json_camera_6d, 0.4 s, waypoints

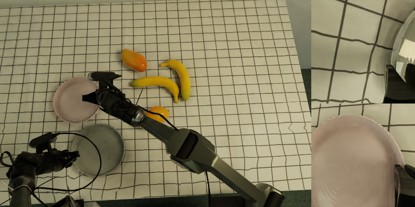R -199 -32 1006, -33 -14 93, 94 -4 33, 3. L -288 186 928, 23 8 97, 92 -35 -19, 17. Camera 972, 0 -33 -94
{"right": {"position": [-0.199, -0.032, 1.006], "rotation": [0.007, -0.990, -0.144, 0.943, -0.042, 0.331], "gripper": 0.003}, "left": {"position": [-0.288, 0.186, 0.928], "rotation": [-0.326, -0.932, 0.156, 0.916, -0.352, -0.190], "gripper": 0.017}}

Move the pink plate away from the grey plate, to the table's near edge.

{"right": {"position": [-0.120, -0.087, 0.939], "rotation": [-0.075, -0.982, -0.173, 0.945, -0.125, 0.302], "gripper": 0.000}, "left": {"position": [-0.270, 0.147, 0.890], "rotation": [-0.094, -0.990, 0.106, 0.965, -0.117, -0.235], "gripper": 0.018}}
